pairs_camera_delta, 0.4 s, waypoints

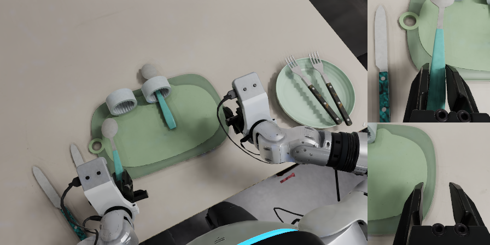R 110 -37 666, -31 -45 84, 92 -38 13, 30. L -135 110 617, -16 -44 88, 95 -32 1, 19. Camera 675, 0 -37 -93

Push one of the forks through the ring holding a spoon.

R: position x=+151 y=-5 z=-11 rotation rx=-1.4 ry=-1.5 rz=-1.9 grip=+1 | L: position x=+33 y=-14 z=+13 rotation rx=+0.7 ry=-0.3 rz=+0.1 grip=-19
